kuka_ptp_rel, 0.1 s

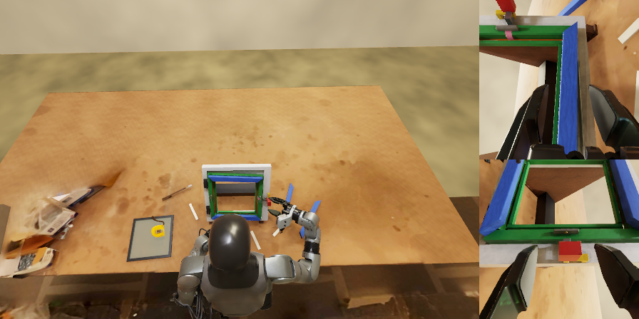R joints -14 -38 -24 -7 4 -43 73, 259 -150 160, 49 82 -29, 51 0 86, 57. L joints 9 13 -10 -43 52 -18 -51, 205 7 80, 59 -72 -37, -52 1 -85, 42. Camera -81 -14 1034, 55 0 -84, 0 -100 0

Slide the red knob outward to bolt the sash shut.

R: PTP_REL {A1 -0.83, A2 -0.18, A3 0.62, A4 1.72, A5 0.36, A6 -0.70, A7 0.30}
R: GRIP(55.8)
L: PTP_REL {A1 -0.02, A2 0.05, A3 0.06, A4 -0.02, A5 -0.21, A6 0.07, A7 -0.09}
L: GRIP(40.2)
